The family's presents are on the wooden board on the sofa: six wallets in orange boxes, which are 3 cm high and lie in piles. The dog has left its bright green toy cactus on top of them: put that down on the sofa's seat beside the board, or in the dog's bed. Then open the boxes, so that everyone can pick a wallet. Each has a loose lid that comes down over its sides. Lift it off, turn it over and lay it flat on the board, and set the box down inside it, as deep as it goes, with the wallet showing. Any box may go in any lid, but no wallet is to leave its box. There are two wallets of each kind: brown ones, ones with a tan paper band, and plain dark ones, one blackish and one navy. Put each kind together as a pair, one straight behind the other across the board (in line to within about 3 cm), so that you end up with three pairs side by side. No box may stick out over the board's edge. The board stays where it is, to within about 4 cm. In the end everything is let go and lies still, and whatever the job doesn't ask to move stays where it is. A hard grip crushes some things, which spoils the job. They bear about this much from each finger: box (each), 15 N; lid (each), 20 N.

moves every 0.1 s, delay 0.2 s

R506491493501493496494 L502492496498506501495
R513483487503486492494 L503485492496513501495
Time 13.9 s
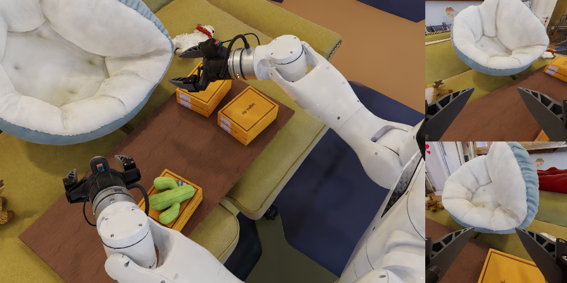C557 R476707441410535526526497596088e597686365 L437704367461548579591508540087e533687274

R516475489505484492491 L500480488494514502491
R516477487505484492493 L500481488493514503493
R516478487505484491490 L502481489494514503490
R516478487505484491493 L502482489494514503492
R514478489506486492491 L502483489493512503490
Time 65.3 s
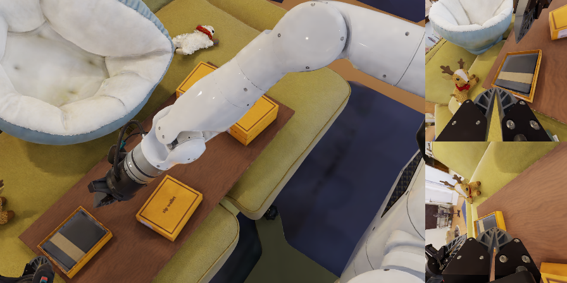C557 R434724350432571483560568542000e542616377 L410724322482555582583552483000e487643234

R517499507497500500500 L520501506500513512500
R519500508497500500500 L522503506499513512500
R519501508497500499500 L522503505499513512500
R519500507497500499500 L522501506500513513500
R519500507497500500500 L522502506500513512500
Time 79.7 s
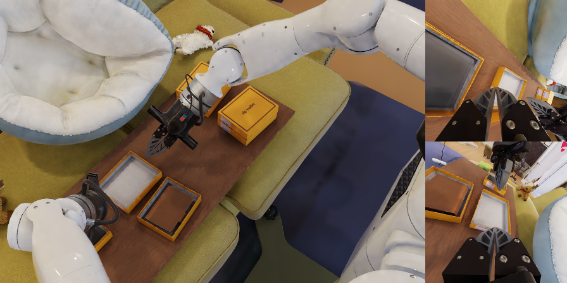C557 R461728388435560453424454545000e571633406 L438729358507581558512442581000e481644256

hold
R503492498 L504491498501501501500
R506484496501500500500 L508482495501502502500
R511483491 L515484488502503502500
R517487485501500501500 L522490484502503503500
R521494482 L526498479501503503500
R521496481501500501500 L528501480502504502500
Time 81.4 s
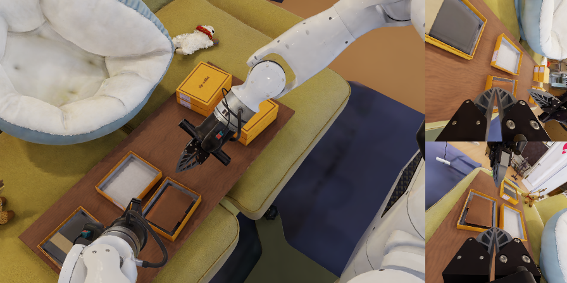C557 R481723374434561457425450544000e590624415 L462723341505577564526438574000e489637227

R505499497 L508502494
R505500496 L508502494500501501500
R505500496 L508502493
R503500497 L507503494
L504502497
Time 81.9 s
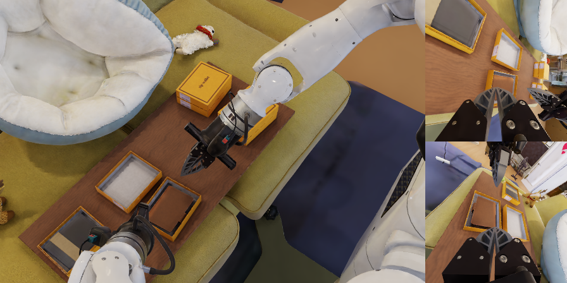C557 R484723371434561457425450544000e593624415 L465723339505577564528437573000e490636224

L502501498
L501501498
L501502498
L501502499
L501501499
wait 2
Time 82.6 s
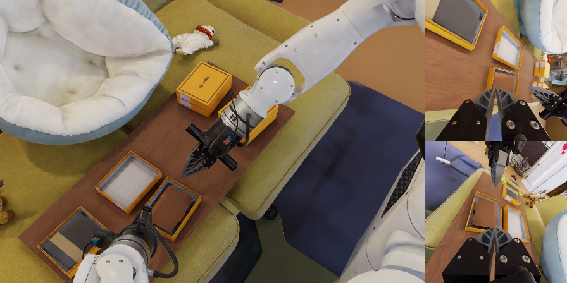C557 R484723371433561457426450544000e592625415 L466723338505577564528438573000e490636225

R501511498 L499511500
R502521495 L498522502
R503526495 L501526502
R501523497 L502523502
R500517498 L502516502
R499512497 L502511502
R498506495 L503505505
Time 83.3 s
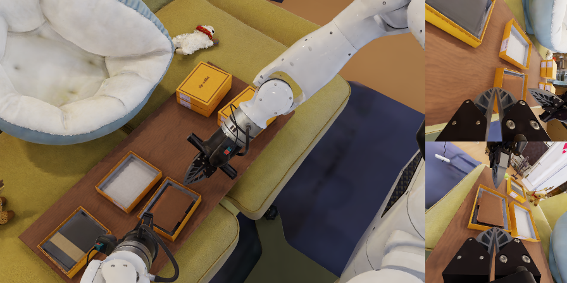C557 R485733370433561457426450544000e589629414 L466733339505577564528438573000e490640227

R497502494 L504502506
R496500493 L505500508
R495499492 L506500509
R496499494 L505499507
R498498496 L504499505
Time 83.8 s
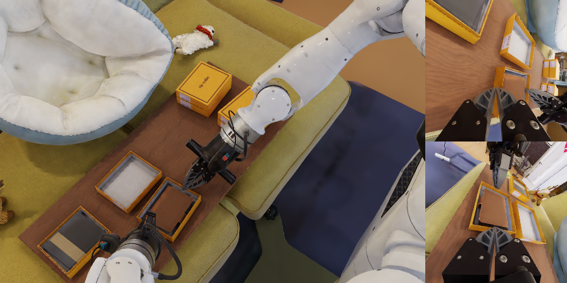C557 R484734368434562458425450544000e588630413 L467735341504577563528438574000e490641228

R498491496e505500501 L504491505
R499484496e508497503 L504484504
R496473497501500502500 L500474507503501501500
R493467499503500502500 L497469509504501502500
R485466503504500503500 L489470514504502502500
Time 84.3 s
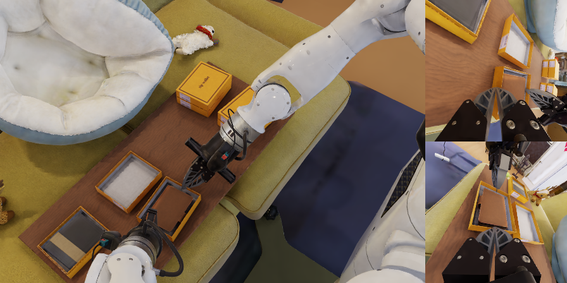C557 R484730368433562459426450544000e589629414 L467731341504577563528438573000e489640228

R480468508504501503500 L483473518505502502500
R476475511504501503500 L478479523505501503500
R474482513504501503500 L477486524505501503500
R473488514505501502500e490503497 L476490524505502502500e495513518
R473491514505501502500e489505497 L476493524505502502500e495515520
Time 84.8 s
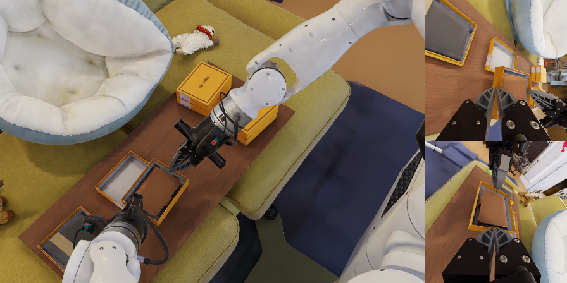C557 R475718374430563466429443542000e589623414 L457721348501573568532436569000e488639231

R475494512503501502500 L478496523504501501500
R480497509503501502500 L483498520503501501500
R483496507 L485496518504501501500
R490497502 L493496512
R491497501501500501500 L495497510
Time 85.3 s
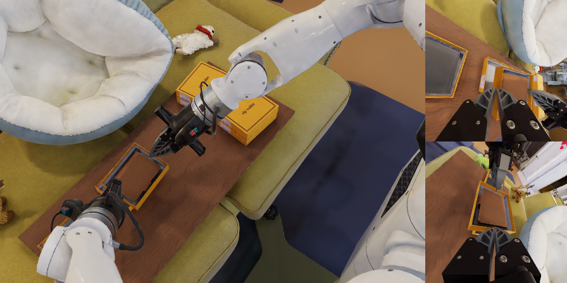C557 R464716382428564473431439539000e584624413 L446720356500570572536433565000e485644239

R491498501 L495497510502501501500
R491498501 L494496511
R492498500501499501500 L496496510
R493498500 L496496509
R493498500 L497497509502501500500
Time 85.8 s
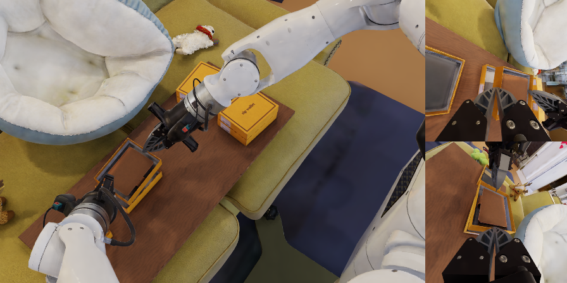C557 R460716384427564475432437538000e581625412 L442720359499569572537433564000e484645243

R493498500501500501500 L497497509
R494498499 L498497508502501500500
R496498497 L500497506
R497498496 L503497505
R498498496 L503498504
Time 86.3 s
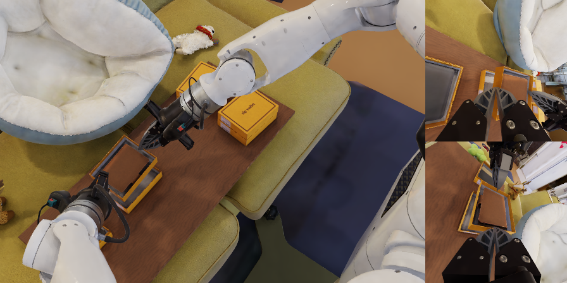C557 R458715386427564476433436537000e580625411 L439720361499568574537432563000e484646245

R498498496 L503498504
R498498496 L503497504
R499498496 L504497504
R499499496 L503498504
R499499496 L503498504
R500505496500500501500 L504504504502501501500
R501510496502500502500 L504510504503501502500
R502515495 L506515503
R502515495 L506515503
R500512495 L504511503
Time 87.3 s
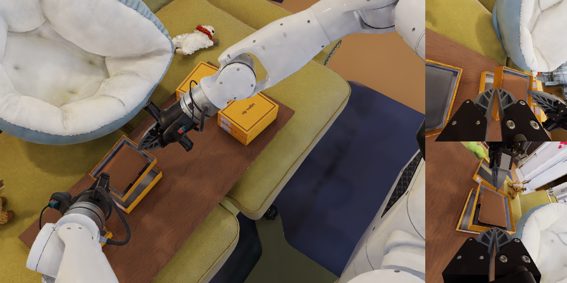C557 R458719386425563478434434536000e579626411 L439724361498566575539432562000e484647245

R499511494 L503509502
R497506492 L501504500
R496502491 L501501499
R496500493 L501499500
R497500493498499501500 L502498500500501500500
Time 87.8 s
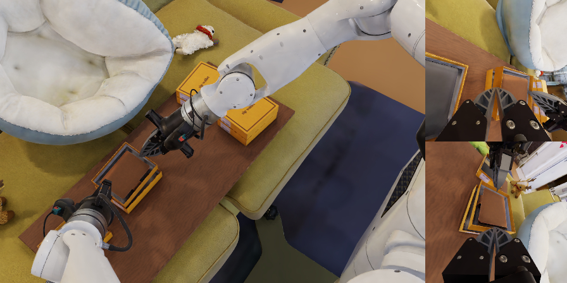C557 R457723385425563478434434536000e578630410 L439728361498567575539432562000e485648246

R499504495495499503500 L503498501497501502500
R501507496492500505500 L505497503494501505500
R504510498492500505500 L507495505494501505500
R505510498493500505500 L509495505495501504500
R505505496497500503500 L510495503
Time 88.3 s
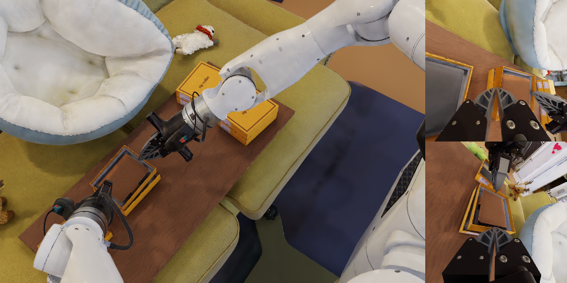C557 R457725384422556472438434542000e578633409 L438729359494573568543440568000e484648246

R506502494 L511495501
R502499493497499497500 L508499500499501495500
R501501495494499493500 L506501502496500491500
R496499498493500492500e494502497 L501501505494500491500
R495500499493500491500 L500501506494500490500
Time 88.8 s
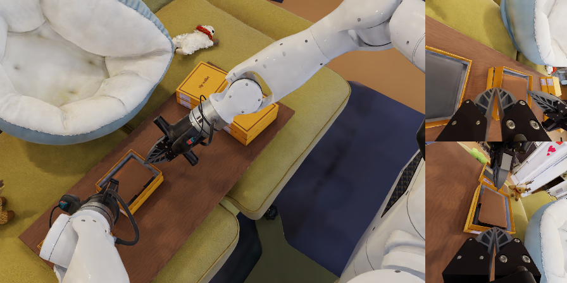C557 R460729383425558468434441547000e579635409 L441729358498578563540443572000e484647248

R496499498495500495500 L501499506497500494500
R498497497 L502498505
R500501495 L504502503
R500505495 L504505503
R496504493500502500500 L498504502501503499500
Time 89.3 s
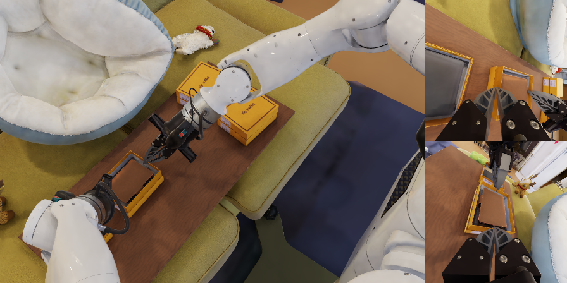C557 R460729383429561466431448550000e577636408 L441730359503581559536444575000e482646254

R492501492500504500500 L493501502501505499500
R496498493 L491499499501503500500
R501498498 L493498497
R503498503 L496499496
R504499505 L495500494e497492500
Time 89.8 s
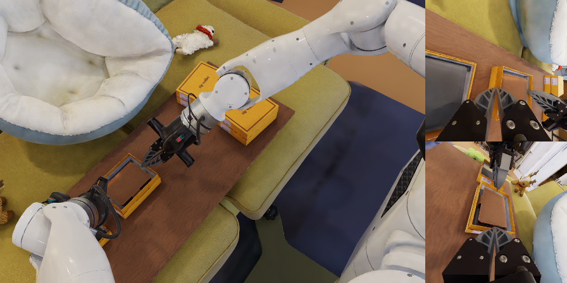C557 R459730382428561468433448552000e577637408 L438731358507580560539443572000e482646256

R503496506 L494497494e496490498
R503492506 L493493492
R502487506 L493487494
R502484507 L495484494
R501489506e508498504 L494489496
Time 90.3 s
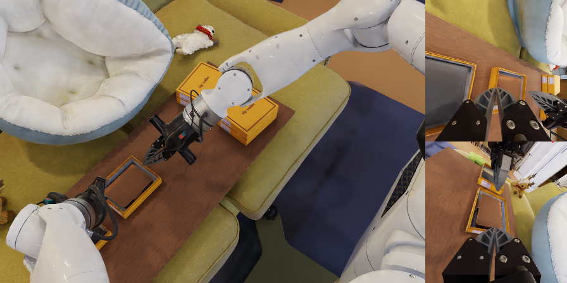C557 R460727383428561467432448552000e579635409 L438728357508580560539443572000e481643256

R501497505e505502502 L495496497
R502502503 L496500496
R502502504 L496501496
R502502505 L496501496
R502502505 L496501496
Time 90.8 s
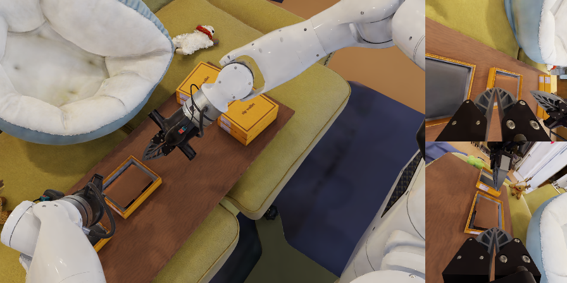C557 R460724383428561467433448552000e581634410 L438725357507580560540442572000e480642254

R501502503 L497500497
R501501502 L498500498
hold
hold
hold
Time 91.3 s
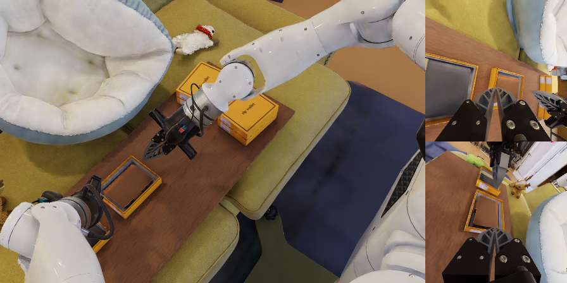C557 R460724384428561468433448553000e581634410 L437725356507580560539443572000e480642254

hold
R502490504502500501500 L502490504501501501500
R505480509503500502500 L505480508502503502500
R509479518504499503500 L510480518503504503500
R513485525505499502500 L515486525503504504500
R517493529505500502500 L521493529504504504500
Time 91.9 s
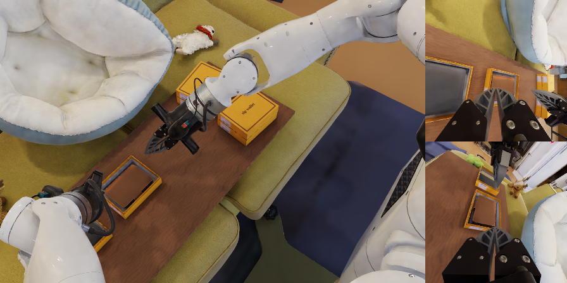C557 R462719388427561470434444550000e585631412 L438720359506579561543443570000e480641254

R517496528505499502500 L522496530504505504500
R518500529505500502500 L522500529503505503500
R516499530505500502500e520503503 L522501530503505503500
R517500529505499502500e520504502 L523502529503505503500
R517499529504500503500 L523502529503505503500
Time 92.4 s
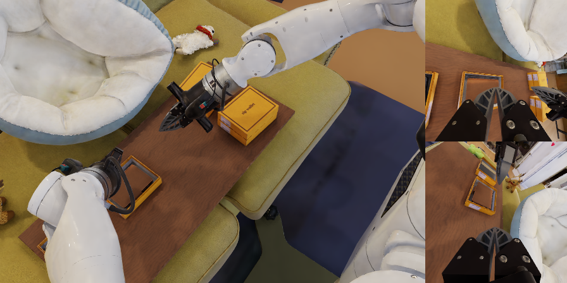C557 R471717403425561475435438543000e594628415 L447717374505575566552442563000e480642257

R517500530504500502500 L523502529503505504500
R518500531505500502500 L523501529503504504500
R517500531505500502500 L524501529503505503500
R517500531505500502500 L523502528503505503500
R517499531505500502500 L521502528503504503500
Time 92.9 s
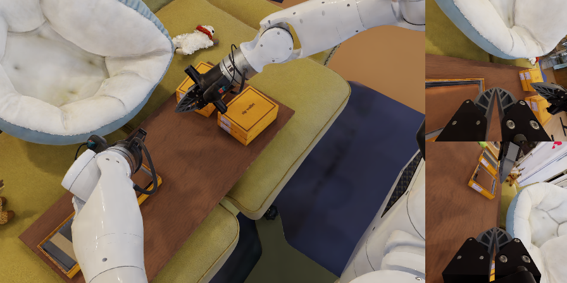C557 R480717418423560479437432537000e603628416 L457717389504571570560442555000e481645265

R518499531505500502500 L521502528503504503500
R517499532505500502500 L522502529503505504500
R517500531505500502500e512505499 L522502528502505504500
R518501531505500502500e511507499 L522502528502504503500
R518501531504500502500 L520500529503504503500e509510521
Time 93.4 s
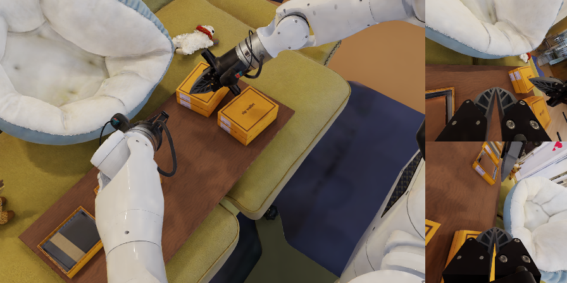C557 R489717434421559484439426529000e608628416 L467717403505568573568444547000e483648274

R517500531505500502500 L520501529503504504500e510510521
R517499531505500502500 L522501529503504503500
R511500518 L515501517502503502500
R510501517503501501500 L511501514502503502500
R510500517503500502500 L511501517502502502500
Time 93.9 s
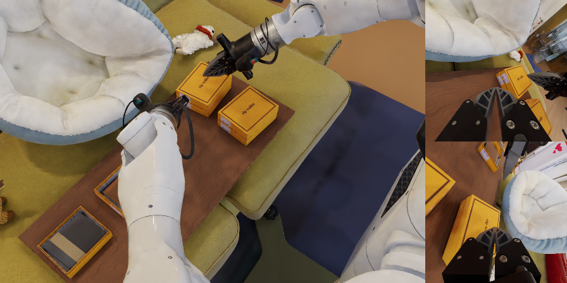C557 R497717448419558488441422523000e611630416 L476717416506564576574446540000e487651284

R513502519503500501500 L514501518501503502500
R507502511 L509501510
R505501508 L505501508501501501500
R504500508501500501500 L506501509501501502500
R505500509 L508501509
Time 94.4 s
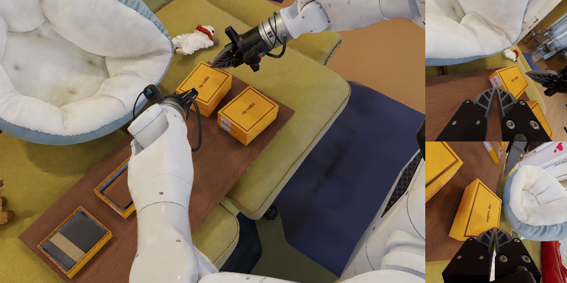C557 R502717455418557491443420519000e611630416 L480717423506562578577447536000e489651289

R504501506501499501500 L507501507501502501500
R504500506 L505500507
R504501505501500500500 L504501506
R503500505 L506500507500501501500
R503500506501500501500 L505501506
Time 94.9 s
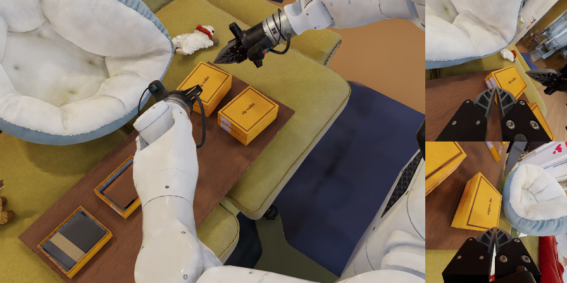C557 R504717459418556491443419517000e611631416 L482717426507561579578448534000e490652292

R502500503 L503501504e504504503
R500502499 L501500502e503504501
hold
L502501500
L502501500
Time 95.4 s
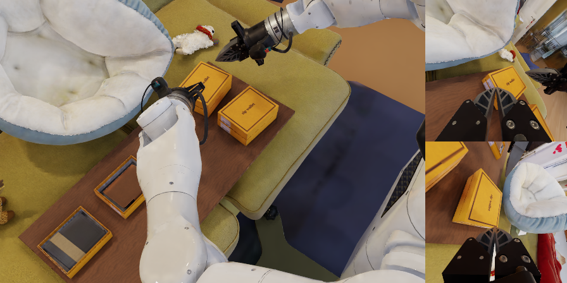C557 R505717460417556492444419517000e610632415 L483717428506561579579448534000e492653294

L502501500
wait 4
R502508502 L503508502
R504517503 L507516504
R504523501 L506522502
R502523500 L502523500
R500517498 L499518500
R500513498 L500513501
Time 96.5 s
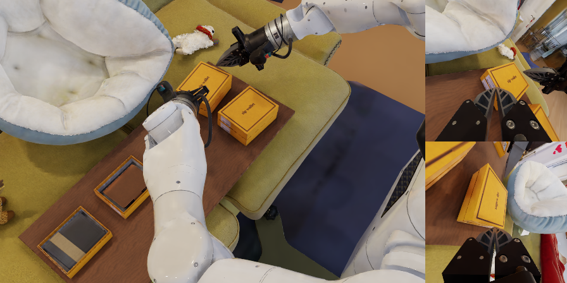C557 R505725460417555492444419517000e607635415 L485725429507561579579448534000e495655296

R499506497 L502506504
R498502495 L503503505
R496500493 L504500506
R495499493 L503500507
R496499494 L501500505
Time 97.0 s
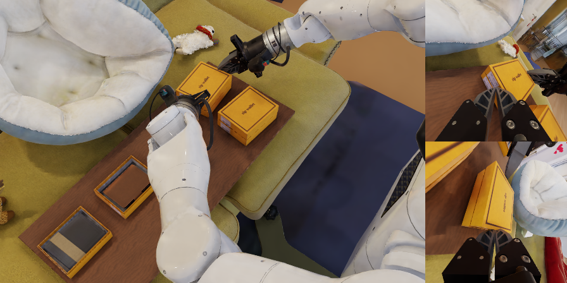C557 R504728459417555492444419517000e606637414 L487728431507562578579448534000e497655299

R497499494 L503498503
R497492495 L504490502
R497485495 L504483502
R495478496 L503476503
R495476496 L503475503e495500493
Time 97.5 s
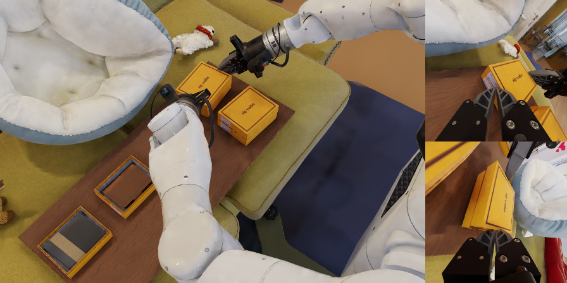C557 R504726458418556493443419517000e608635415 L486726431506563578579449535000e497655299

R496474495504494501500 L503473503503504503500e494498493
R497473493509489501500 L504473501504508505500
R497475490510486502500 L504476497503510505500
R498479487510484502500 L504479495503511505500
R499483486509483502500 L506483493504511505500
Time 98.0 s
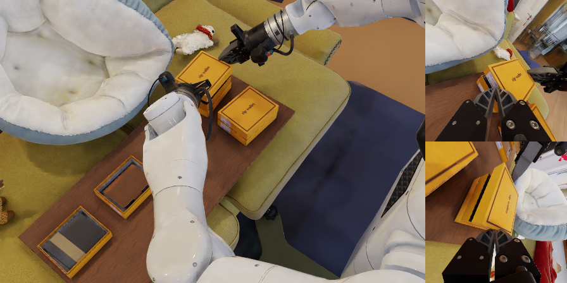C557 R505714457419558487442418497000e612629416 L486714430510561579585454525000e492652294

R499484485508483503500 L508485491505512504500
R499487483506482503500 L509487489505512504500
R500489481505482503500 L507489488505511504500
R500490482505482505500 L509490487506512503500
R501491479503482506500 L509492485507512503500
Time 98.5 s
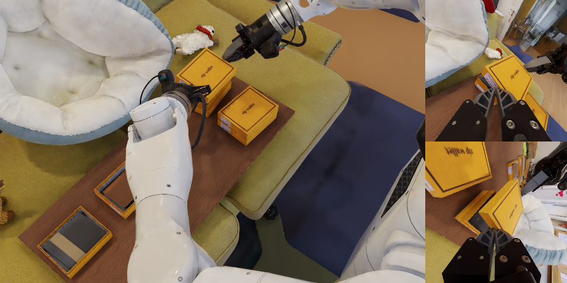C557 R508709451423558472450419470000e609628416 L488709425519557580592460506000e487648289

R502495477502482506500 L510493482507513503500
R504497475503482507500 L512494480508513504500
R505498471504485508500 L512495476508512506500e495503477
R507499467505487508500 L514498472507512506500
R508497464506490508500 L514498471507511507500
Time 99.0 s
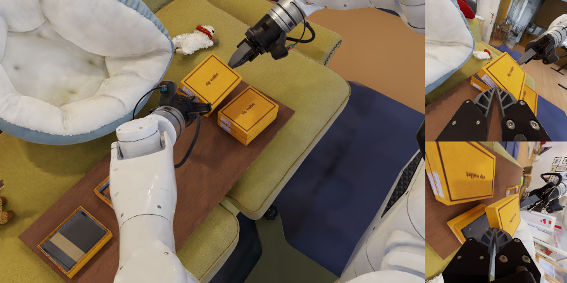C557 R512707439429552453474418449000e607629416 L492707413533549581593471479000e483646278

R508495464507493508500 L513498470505510509500
R507494466507495507500 L514499472504508508500
R505494470506496506500 L511498477504507507500
R503494475505496506500 L509499481503506506500
R500494484502498504500 L507499489502504503500
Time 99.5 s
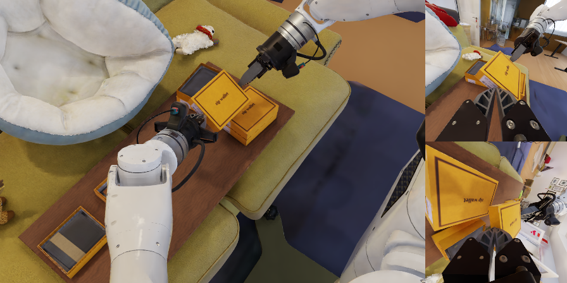C557 R517708425429552453487424436000e618626415 L496707401537547580593487465000e481646267

R500495487501498503500 L507497492502503502500
R500495486502498503500 L507497491502503502500
R500495486502498503500 L508498491502503502500
R499495488502498503500 L507498492502503502500
R499496489502498503500 L507498493502503502500
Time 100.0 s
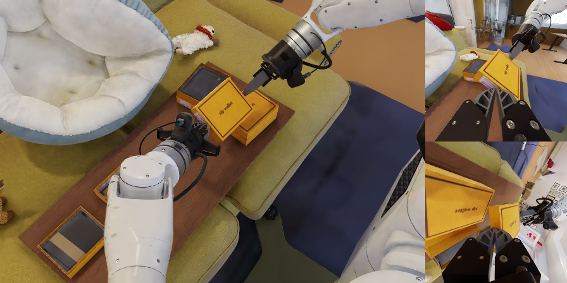C557 R519708420428551453492427432000e625624414 L497707395538548579592493460000e481645262

R499496489502498503500 L507498494502503501500e502503493
R500496489501498502500 L507498494502503501500e502504494
R500496489501498502500 L507498494502502501500
R498496492 L506497497
R498496495 L505497500
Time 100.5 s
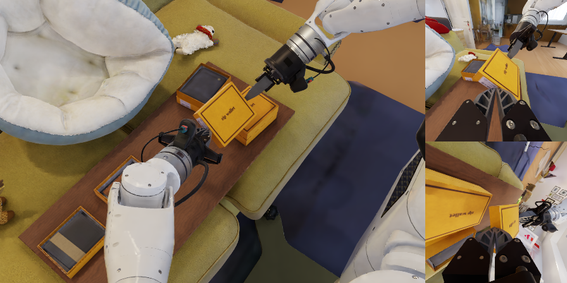C557 R520708416427551454496430429000e628624413 L498707392539547579590498457000e481645259

R497496496 L504497501
R497496496 L504497501
R497496496 L504497501
R497496496 L504497501
R497496496 L504497501
R497496496 L504497501
R495496493504497504500 L502497498503504504500
R494496489508493507500 L501497495505507508500
R493496485510491508500 L499498491506508511500
R492497484512490509500 L497498490507509513500
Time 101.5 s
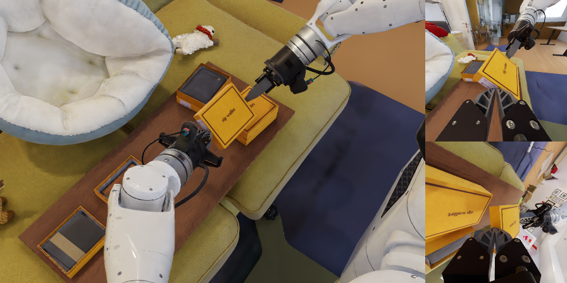C557 R519707415427551455502435424000e629624413 L498707390539547579588505453000e481644257

R492497484513489509500 L498498490508509514500
R492497484513489509500 L498498490508509513500
R491497484513490510500 L498498489507509513500
R491497484513490510500 L497498490507509514500
R492498483513489509500 L498498490508509513500
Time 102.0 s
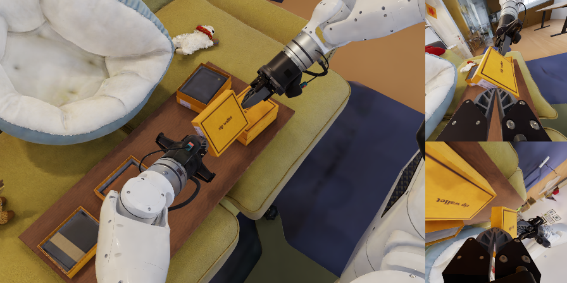C557 R516707410427551455525458413000e629624413 L495707385539547579575534443000e481642253

R492498484513489509500 L498499490508509513500e502502491
R492497484512490509500 L497500490507509513500
R492498484512490509500 L497499490508509513500
R492498483513489510500 L497499490508509513500
R492498483513489510500 L497501490507508513500
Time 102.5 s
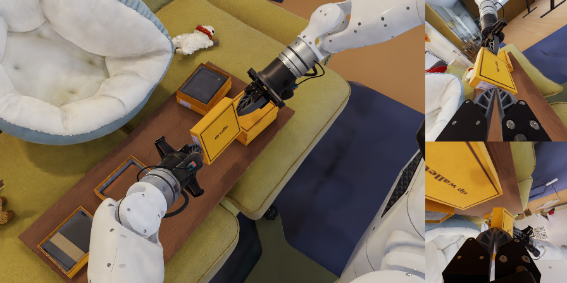C557 R513708405427551455545486412000e628624413 L492707380540547579552559439000e481641249

R492499484513490509500 L498501490507508513500
R492499484513490509500 L499501489507509513500
R492499484514491509500 L499501489506509514500
R492499483514491509500 L498502490506508515500
R493499483514491509500 L498501490506508515500
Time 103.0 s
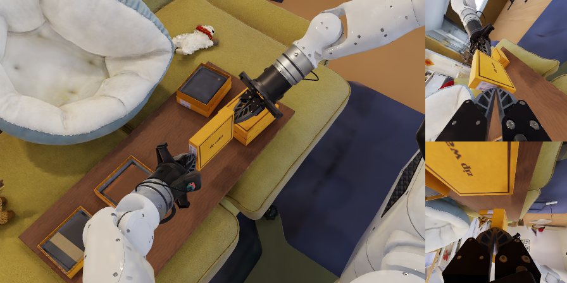C557 R510709400426552456559518421000e627625414 L489708374539548579524577441000e482640245

R492499484514492509500e503505499 L499502490506508514500
R492499484515493508500e504505498 L499501490505508515500
R492499485515493508500 L500502490505508515500
R493499484515493508500 L499501492505508515500e504503490
R493500484515493508500 L499503491504508516500e505503490
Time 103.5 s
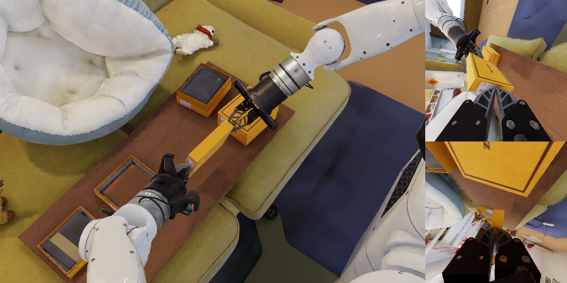C557 R507711394425554462564547440000e627626413 L486710369534552578491585448000e483639241

R494502484515493507500 L500502492505508515500
R494503484515494507500 L500503492504508515500
R494503483515494507500 L499504492503508516500
R495504483516493506500 L500504492504508516500
R495503484516493506500 L500505493503508516500
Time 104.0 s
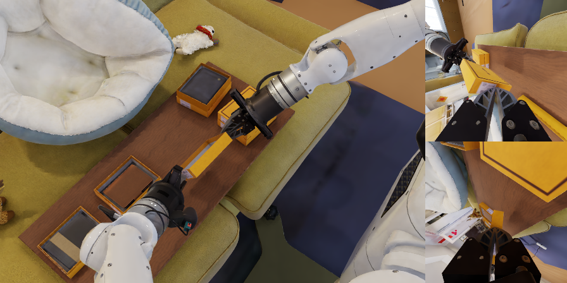C557 R504714390421555471562570465000e623623414 L484713364528557577458579457000e484639237

R495502486518492506500 L502506493503508515500
R496503488520491506500e434453505 L504505495503509515500
R498504488519491505500e440466498 L505505495503510515500
R499506488517492504500 L505505496503510515500
R499507487516492503500 L504506497502509515500
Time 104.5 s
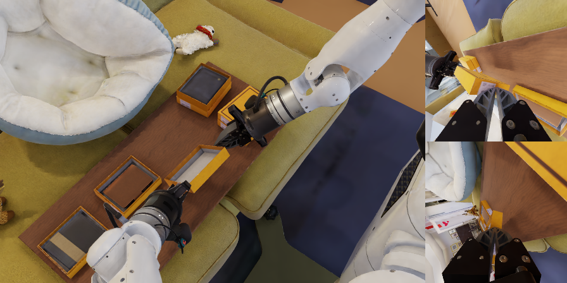C557 R502717386418554481556583496000e603611416 L481718360520562576429563468000e485638234

R498507487516492504500e458493491 L504507497502509515500
R497507487516492504500e459496489 L503507497502510515500
R499509487516492503500 L504507497502511514500
R499508488516491503500 L504506499502511514500
R499508488515491503500e465502486 L504507499502510514500
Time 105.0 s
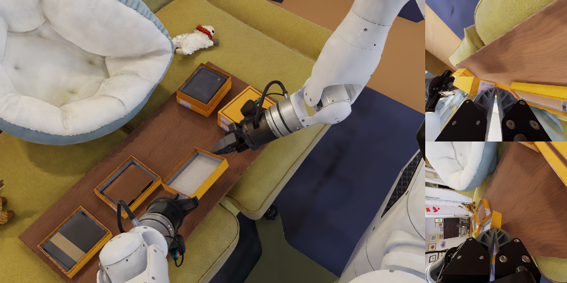C557 R501722384416554489549582531000e582606411 L480722358514565575409538484000e485637233

R499509489515491502500e464503483 L505507500502511514500
R499509490516490502500 L506507500502512513500
R499508491516490502500 L506506501502511513500
R499508491515490502500 L505507501502511513500
R499508492515490502500e466506475 L506507502502512513500
